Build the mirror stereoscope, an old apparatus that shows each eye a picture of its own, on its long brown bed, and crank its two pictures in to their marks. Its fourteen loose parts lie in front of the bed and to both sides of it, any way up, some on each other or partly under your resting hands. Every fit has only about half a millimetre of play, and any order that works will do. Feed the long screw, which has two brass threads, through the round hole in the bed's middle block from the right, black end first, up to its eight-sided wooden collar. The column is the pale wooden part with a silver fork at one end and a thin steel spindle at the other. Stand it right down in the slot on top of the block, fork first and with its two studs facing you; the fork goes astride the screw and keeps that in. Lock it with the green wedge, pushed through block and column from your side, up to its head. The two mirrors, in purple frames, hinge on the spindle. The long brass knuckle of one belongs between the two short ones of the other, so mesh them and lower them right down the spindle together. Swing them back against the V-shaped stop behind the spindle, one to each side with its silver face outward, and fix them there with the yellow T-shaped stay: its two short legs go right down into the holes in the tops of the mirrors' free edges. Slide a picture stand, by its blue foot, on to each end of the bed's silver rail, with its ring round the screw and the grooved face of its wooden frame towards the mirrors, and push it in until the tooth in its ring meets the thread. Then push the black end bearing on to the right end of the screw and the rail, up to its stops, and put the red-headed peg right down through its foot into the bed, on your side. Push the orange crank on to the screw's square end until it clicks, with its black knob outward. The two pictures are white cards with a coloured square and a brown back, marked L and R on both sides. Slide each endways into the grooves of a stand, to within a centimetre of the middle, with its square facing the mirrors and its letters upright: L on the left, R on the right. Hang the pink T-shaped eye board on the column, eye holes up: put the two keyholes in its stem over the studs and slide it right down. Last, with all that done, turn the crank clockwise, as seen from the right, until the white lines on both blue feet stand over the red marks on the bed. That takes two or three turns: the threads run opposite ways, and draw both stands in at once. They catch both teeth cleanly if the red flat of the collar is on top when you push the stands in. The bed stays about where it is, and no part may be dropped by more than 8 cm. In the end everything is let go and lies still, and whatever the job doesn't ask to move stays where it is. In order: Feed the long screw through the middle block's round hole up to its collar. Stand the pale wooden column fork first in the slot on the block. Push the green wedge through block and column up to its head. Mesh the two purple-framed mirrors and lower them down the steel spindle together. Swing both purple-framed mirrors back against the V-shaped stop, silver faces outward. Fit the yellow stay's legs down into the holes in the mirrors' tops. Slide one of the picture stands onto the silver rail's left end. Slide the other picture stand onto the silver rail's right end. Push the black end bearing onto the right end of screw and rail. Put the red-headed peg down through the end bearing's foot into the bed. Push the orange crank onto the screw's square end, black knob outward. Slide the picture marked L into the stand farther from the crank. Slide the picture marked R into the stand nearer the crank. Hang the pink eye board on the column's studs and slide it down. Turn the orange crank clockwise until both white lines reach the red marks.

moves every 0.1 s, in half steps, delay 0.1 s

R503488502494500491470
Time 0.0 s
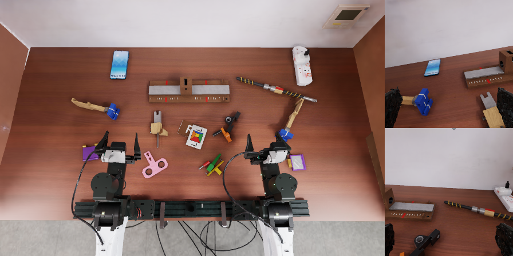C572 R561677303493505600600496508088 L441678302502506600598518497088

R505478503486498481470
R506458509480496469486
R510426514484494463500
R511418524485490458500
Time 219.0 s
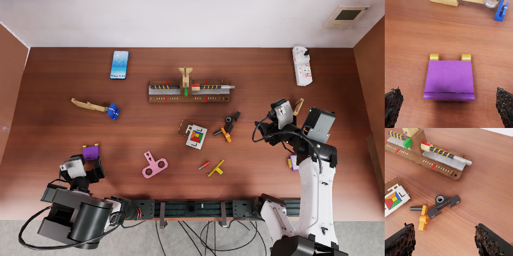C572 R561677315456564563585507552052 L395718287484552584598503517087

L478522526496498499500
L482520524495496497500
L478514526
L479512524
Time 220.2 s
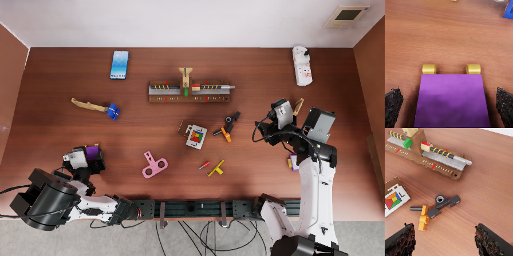C572 R561677315456564563585507552052 L394725295487552584599501515087

L504510493496496499500
L503508495496496499500
L499506497
L499506497
L499506497
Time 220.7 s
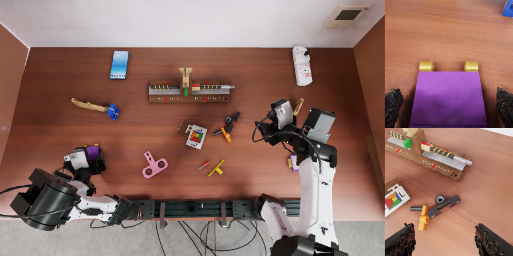C572 R561677315456564563585507552052 L394726295487553584599500515087

L499504497
L498504499
hold
hold
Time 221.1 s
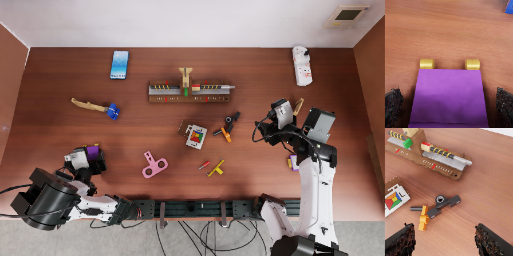C572 R561677315456564563585507552052 L394726295486554583599501517087

L501500498501500498460
L501500498501500498460
L500500500500500500460
L500500500500500500460
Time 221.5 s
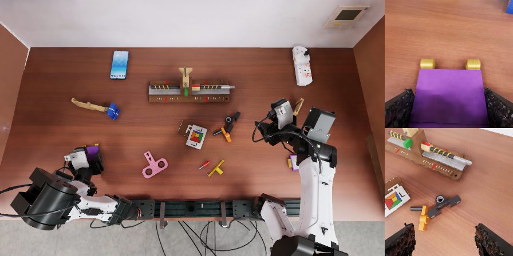C572 R561677315456564563585507552052 L394726295485554583599501517064

L500500500500500500460
L500500500500500500460
L493464503502500504490
L487428506504500508490
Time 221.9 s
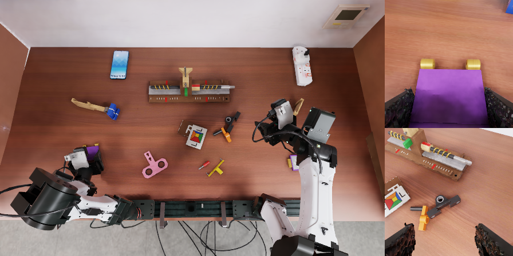C572 R561677315456564563585507552052 L394726294486555583599500517064

L488414504504500508490
L486412507505500511490
L483438508504500508490
L480458508505500511490
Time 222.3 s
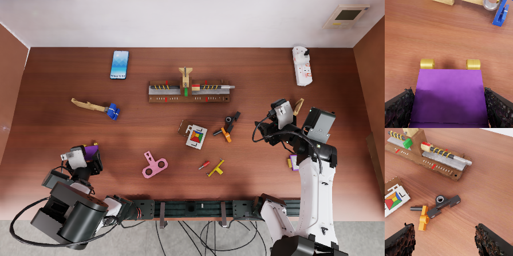C572 R561677315456564563585507552052 L397718293488556582598497517064

L479472510503500509490
L482476509504500508490
L482474509504500508490
L482474509504502508490
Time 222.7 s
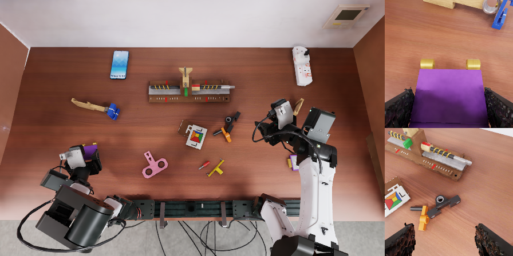C572 R561677315456564563585507552052 L396717293487556582598498517064

L484478509504502508490
L492486504504502505490
L499494502
L499494502
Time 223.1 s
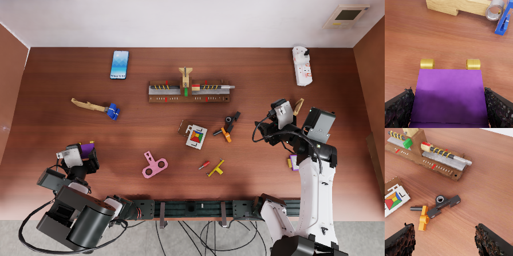C572 R561677315456564563585507552052 L394714294486555582598500517064

L499496502
L499496502
hold
hold
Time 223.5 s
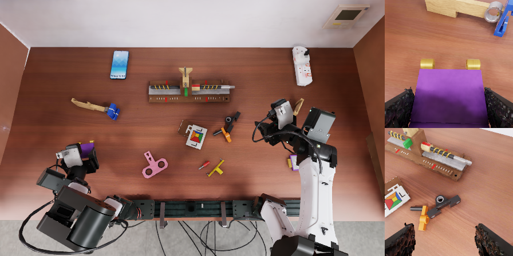C572 R561677315456564563585507552052 L394714295486554583599500517064

hold
hold
R513506506493508503537 L503492524505502489490
R524512511487516506537 L509484547511506476490
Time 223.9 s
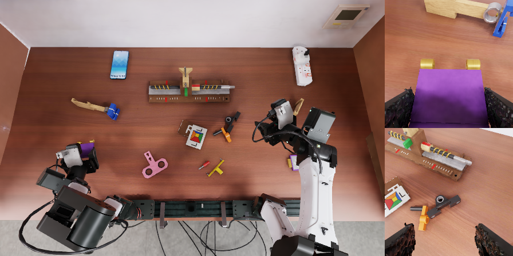C572 R561677315456564563585508552061 L394713295486554583599500516064

R534516513480524508517 L512472568516506465490
R543514512477530509500 L517468576517506456490
R544506510479530506500 L516470566515504460490
R545500511483530503500 L517466564513502458490
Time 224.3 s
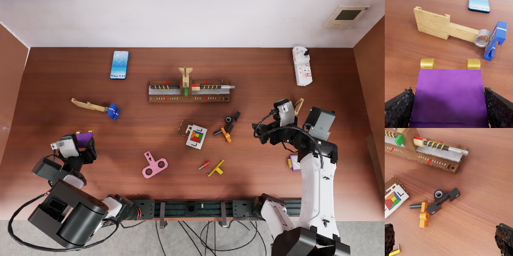C572 R564681316458567561589517543088 L394708305496547588599489510064

R547504509482532505500 L522464565511502459490
R545506508481532504500 L520464564509502461490
R545508504479532506500 L524466564507504457490
R547508502481534504500 L532470567505506453490
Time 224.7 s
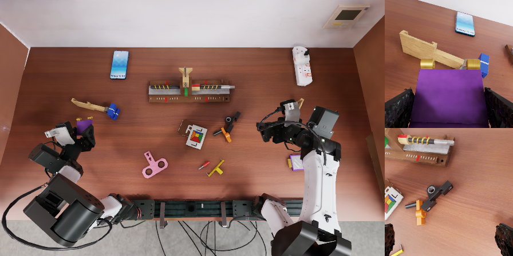C572 R569683315463572559593524529088 L396700316505540591597475505064

R545506501482532502500 L534474561504506457490
R544508498481532504500 L538474562503508456490
R547510495481534504500 L543476562501510452490
R544508496483532503500 L540480558500510457490
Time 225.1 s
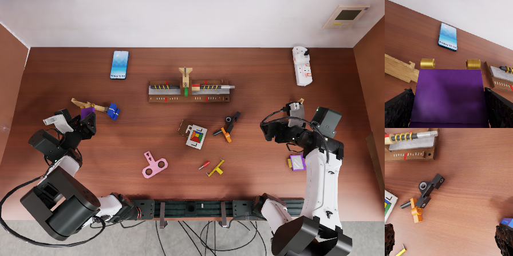C572 R573686314468576556595530513088 L401694327517534593591458498064

R544508496482534502500 L544478556498510456490
R545510494479536503500 L550478558495512453490
R545510494481534504500 L547480553495512458490
R547508495482534502500 L552480552492512458490
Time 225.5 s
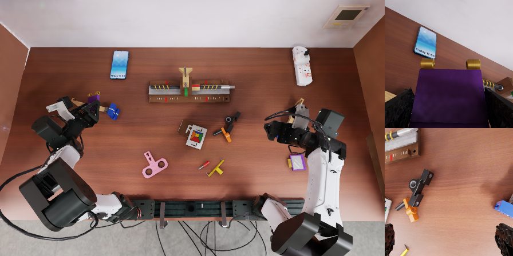C572 R577689312473580553594534496088 L407688336530527592582443491064

R548506496482536502500 L557482552490514457490
R545504497482532502500 L554484548492514461490
R547504495482534502500 L555484547489514459490
R550506493482536502500 L561484546486516457490
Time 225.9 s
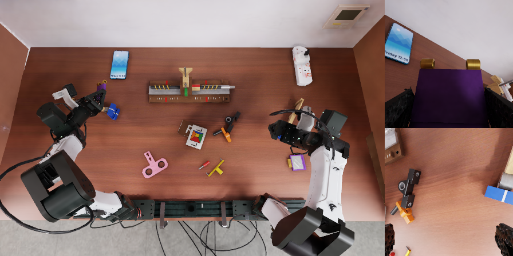C572 R582692310478584549591536479088 L416683345542522588570431484064

R546504492483532501500 L558486543487514462490
R546506492483534501500 L563486542485516461490
R547506491481536499500 L567488540482518462490
R546504492483534501500 L562492537483516464490
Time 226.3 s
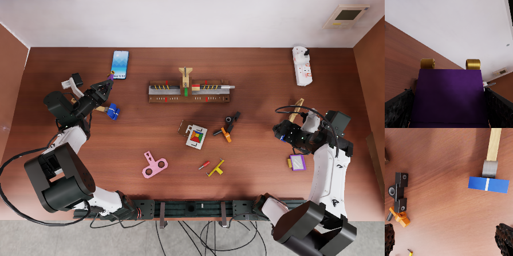C572 R586694308482588544585537463088 L425678352553516583556420480064

R548504489481534499500 L566490534480518465490
R549506487481536499500 L570490535478518464490
R547504488484534499500 L565492532481518468490
R546504485481534499500 L570492528478518468490
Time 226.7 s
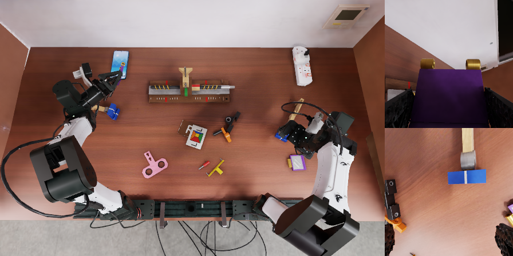C572 R591697305485591538577535447088 L436673357564512576542412478064

R547504483481536499500 L575494528475520466490
R545504487482534498500 L569494527477518470490
R544504484482534498500 L574496523474520471490
R547504481479536498500 L577496522471520471490
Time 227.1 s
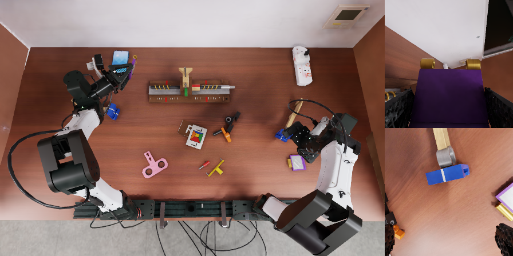C572 R594699302488594533567532433088 L447670361574507567527406480064

R546504482482534498500 L570496521473518475490
R545504480481534497500 L575496517472520474490
R544504477481536497500 L577498515469522474490
R545502480482534495500 L570502513470520477490
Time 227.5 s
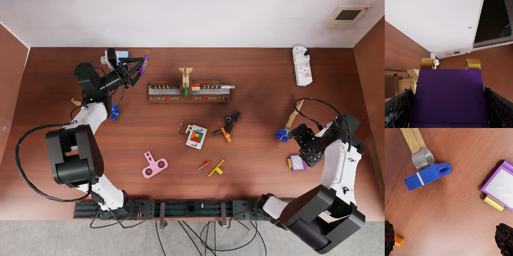C572 R598701299490596526555527421088 L459666363582504557514402486064

R547504476479538496500 L568504510471518478490
R549506470476542496500 L564504509472516481490
R553508463474546495500 L547508509476510486490
R553508461474548495500 L528514509482506491490
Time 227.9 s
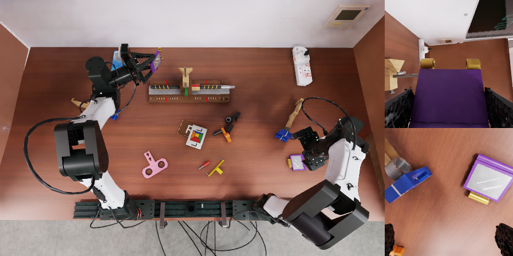C572 R602703295492598518539520410088 L469663364588501547504400494064

R552506462474546495500 L511518509487500494490
R548506465476542493500 L505520511489498495490
R543504471478534493500 L505518511491498496490
R535506480484524492500 L505518511491498496490
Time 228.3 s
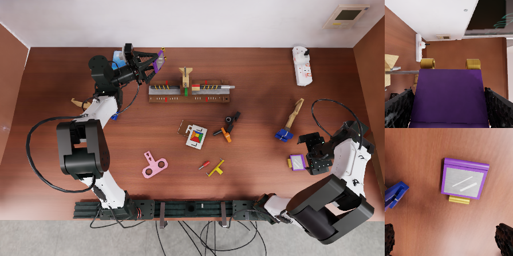C572 R607705289494599509519510402088 L471663364589500545502400498064

R531508487488518492500 L503516509492498497490
R524512489490512493500 L503508507
R524516489490510493500 L502500504
R521520487489508495500 L501498503
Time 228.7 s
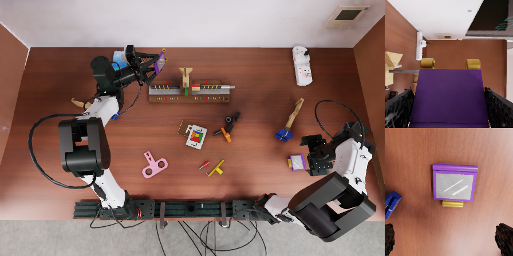C572 R608706288495600506512507401088 L472666364589501545500400502064

R516522484488508497500
R512522482489508498500
R511518481489506498500
R509514482489504498500
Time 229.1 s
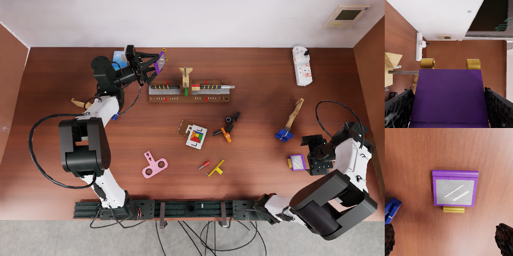C572 R610708288496600506510506401088 L472665365589501545500400502064

R510512485489504498500
R510512485489504498500
R510512485489504498500
R509508487492502497500
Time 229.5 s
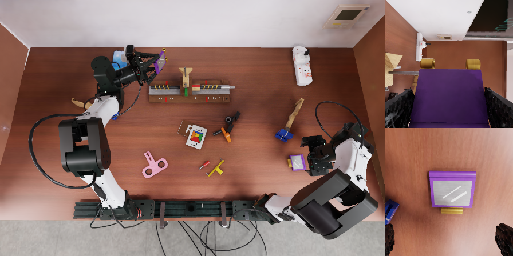C572 R610709288496600504509504400088 L472665365589501545500400502064

R506504492
R503502495
hold
hold
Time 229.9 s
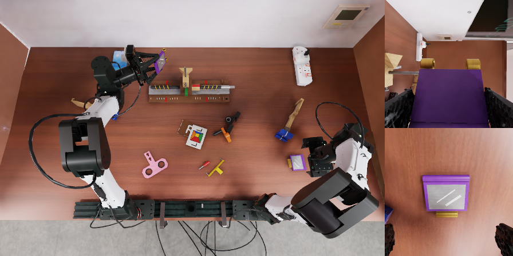C572 R611710286498600501508502400088 L472665365589501545500400502064

hold
hold
R494522506500496500500
R488544511500494500500
R484558506499494502500
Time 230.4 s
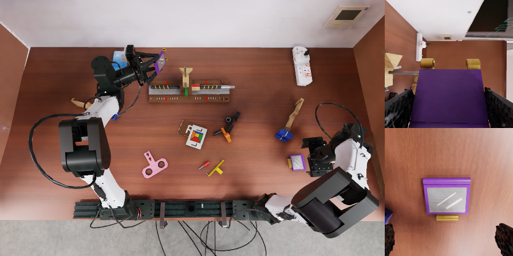C572 R612712287499600502508502400088 L472665365589501545500400502064

R483554503
R486538503
R488530504
R491524506
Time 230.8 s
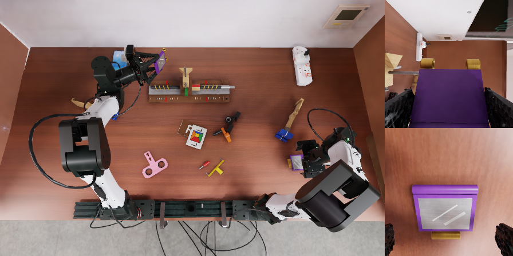C572 R610720286498600502509502400088 L472665365589501545500400502064

R491522506
R491518506
R491516506
R491516506
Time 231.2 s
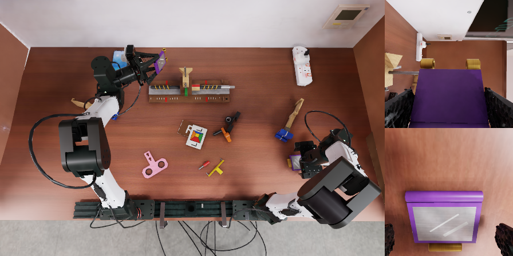C572 R610724286498600501508502400088 L472665365589501545500400502064

R492512504
R496506502500498500500
R500502500500500500500
hold
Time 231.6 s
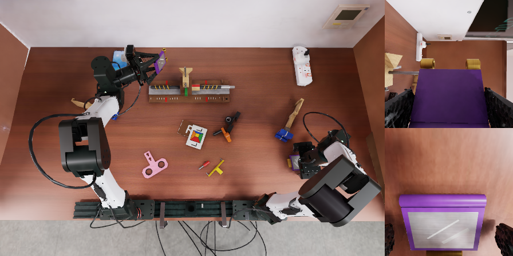C572 R610726286498600501508502400088 L472665365589501545500400502064

hold
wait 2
R499500502500500500460
R499500502500500500460
R499500502500500500460
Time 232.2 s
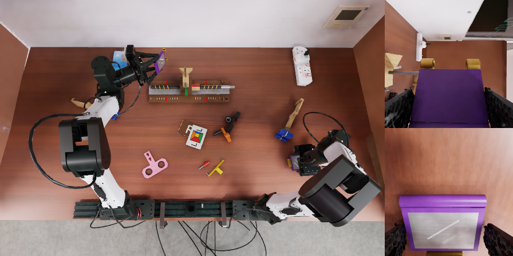C572 R610726286498600501508502400065 L472665365589501545500400502064

R499500502500500500460
R500500500500500500460
R500500500500500500460
R510458507505500496490
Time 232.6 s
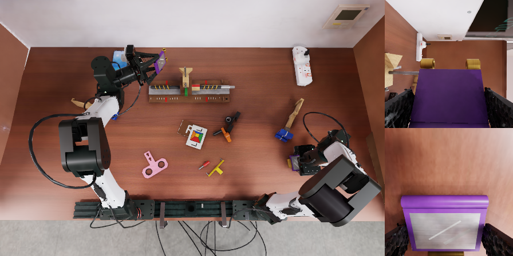C572 R610726286498600501508502400063 L472665365589501545500400502064

R518418512510498492490
R514410512506498494490
R518414517507500493490
R514444514506500494490
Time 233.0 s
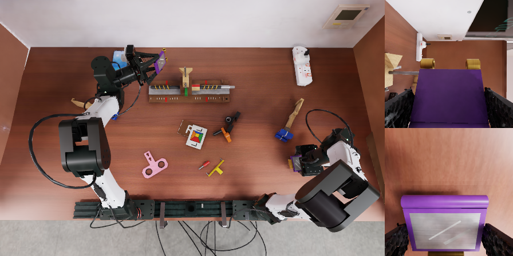C572 R609719285496600499508499400063 L472665365589501545500400502064

R513466513506500494490
R518470517508500491490
R518470517508500491490
R518470517508500491490
R518470517508500491490
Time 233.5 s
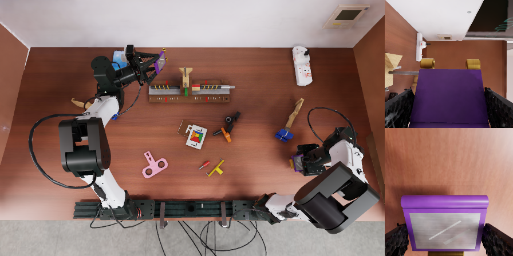C572 R608717284495600498508499400063 L472665365589501545500400502064

R514476514507500493490
R507486507505500496490
R501494503
hold
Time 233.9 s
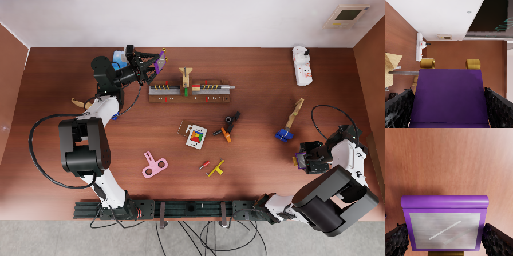C572 R610714286498600502508502400063 L472665365589501545500400502064

hold
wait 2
R488488528510496499490 L514494493500498500490
R476478554520494499490 L529490486500496500490
R472474560523494498490 L534488482500494500490
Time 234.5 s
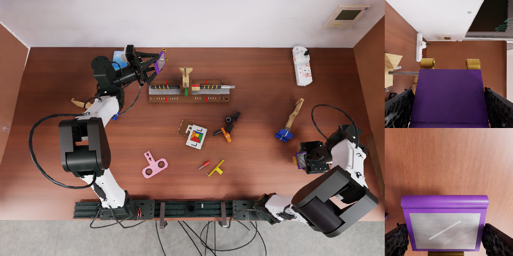C572 R610713287499600503509503400063 L472666365589501546500400502064

R466466566529494500490 L546486475
R463460569532496499490 L548484475
R459456572533494501490 L553488475
R454450568534494503490 L546494478
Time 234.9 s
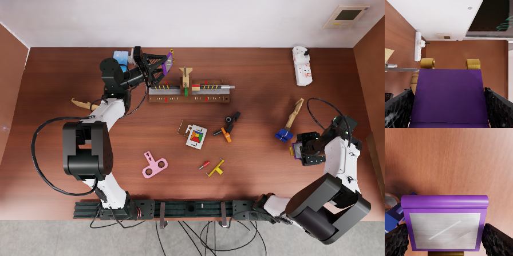C572 R605707297502599516514516402063 L480664362589501546501400502064

R452448564534494506490 L537502481
R457450558530494506490 L527504485
R452450554532494507490 L523510491
R444448554532492509490 L522514493500500500490
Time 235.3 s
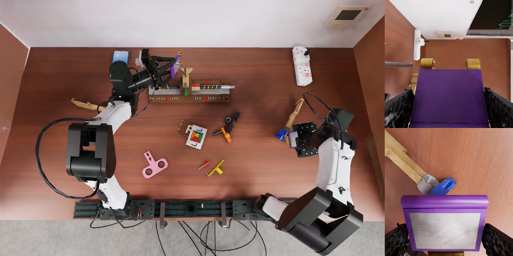C572 R599699305501595532517531406063 L486665361588501547501400501064

R439446555534490511490 L521522497500502500490
R454466539522492510490 L517528497
R451464534521490512490 L511532498493502500490
R445458535524488511490 L506532499492500502490
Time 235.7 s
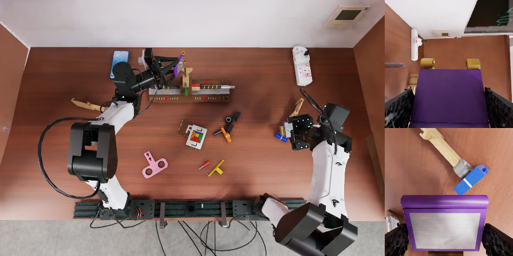C572 R591691312498589545520544413063 L488664360589499546500400498064

R433442542530486513490 L504530501492500502490
R429438542532484514490 L506528499493500500490
R426440539529484517490 L506528499493500500490
R427440538529482517490 L504526498493500500490
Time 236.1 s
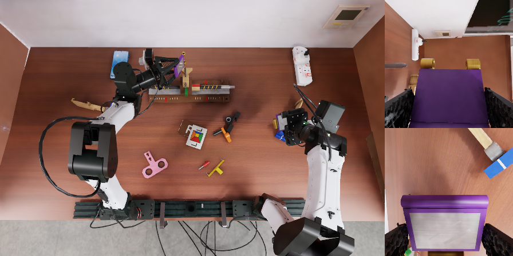C572 R582683317491582556524557421063 L489665361589500546501400498064

R431444550529482517490 L501520498493500500490
R436450560529482517490 L501510498
R437458566527484518490 L500504500
R445474571522486517490
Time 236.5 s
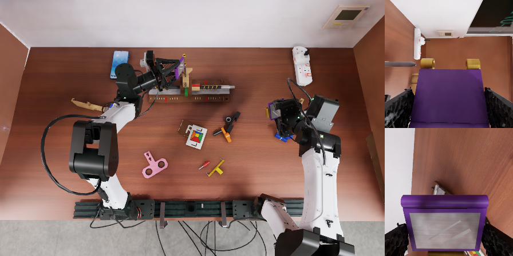C572 R573674325482570569527571435063 L489667361589501546501400500064

R449486579519486518490
R456496581516486516490
R451500580516486516490
R448498581516486516490
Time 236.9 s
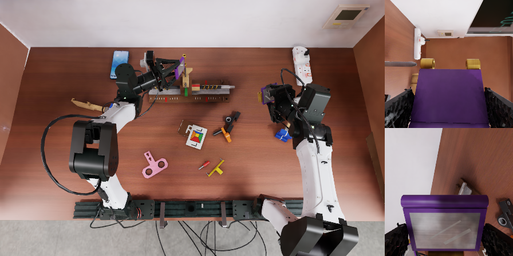C572 R566669338475559577526581447063 L489668360589501546501400500064

R445500579516486516490
R440502575515484517490
R438506571515484517490
R434508569515482517490
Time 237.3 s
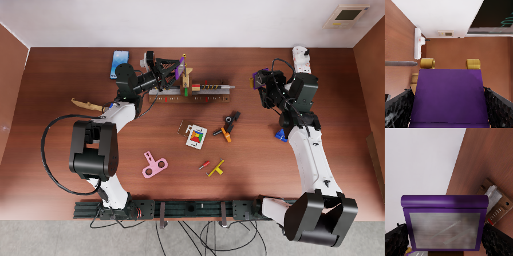C572 R559667351467547582524588459063 L489668360589501546501400501064

R428510565515480517490
R424512560515480517490
R421512558514480519490
R416516550514478519490
